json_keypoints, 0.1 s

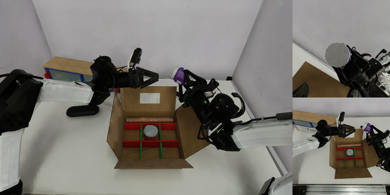R 342 -149 300, 90 37 24, -19 -16 97, 56. L 349 -46 297, 2 -99 11, -74 6 67, 85. Camera -183 -18 678, 74 0 -67, 2 -100 2
{"right": {"points": [233.8, -193.4, 272.0, 349.0, -143.4, 263.7, 334.6, -155.5, 337.0]}, "left": {"points": [346.0, 73.0, 282.8, 309.5, -42.9, 331.6, 387.5, -49.4, 261.4]}}

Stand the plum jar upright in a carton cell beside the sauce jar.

{"right": {"points": [221.3, -199.0, 283.4, 330.7, -151.3, 304.7, 322.6, -160.3, 337.6]}, "left": {"points": [341.1, 52.6, 299.7, 302.3, -59.1, 356.5, 383.5, -71.1, 289.3]}}
